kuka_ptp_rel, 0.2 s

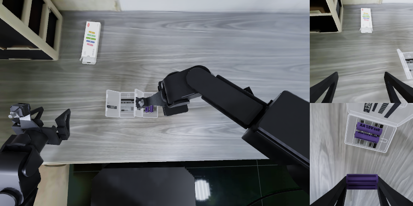R joints -84 21 106 -67 -67 51 59, 607 -105 75, -1 0 -100, 98 20 -1, 48. L joints 14 -28 -16 116 24 21 -69, 570 241 128, 77 -8 -63, -9 -100 2, 78. Torso joints 129. Base. Camera 507 -39 636, 17 -3 -98, -1 -100 3

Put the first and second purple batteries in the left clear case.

R: PTP_REL {A1 -1.00, A2 -2.93, A3 0.09, A4 0.00, A5 -3.67, A6 -1.60, A7 2.79}
R: GRIP(40.9)
L: GRIP(78.5)
